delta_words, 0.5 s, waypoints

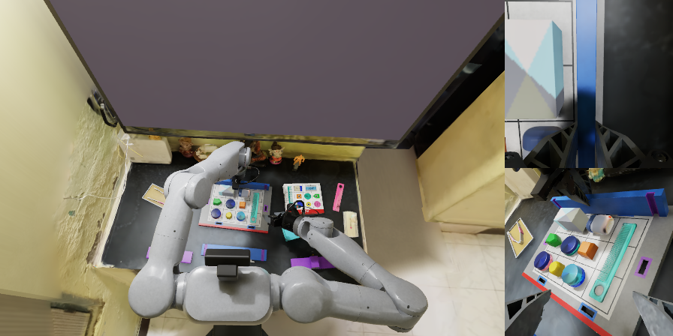R 101 1158 410, -63 61 48, 78 53 34, 64. L -34 1232 590, -2 100 1, 11 -1 99, 12. Camera 1285, 2 88 48, 100 -2 0

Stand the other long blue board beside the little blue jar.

R left 58 down 30 near 61 ccw 34 tipright 27 close 1 L left 10 up 46 near 8 tipaway 0 open 15
